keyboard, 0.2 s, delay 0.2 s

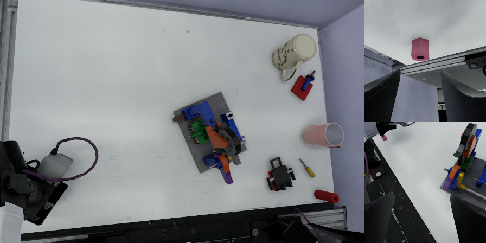R 358 381 -196, -85 22 49, 52 15 84, 76. L -244 643 -154, -10 97 -22, 88 -2 -48, 55. Camera 700, 23 97 12, 97 -23 0

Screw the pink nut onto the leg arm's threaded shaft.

L> a1 f6 s1
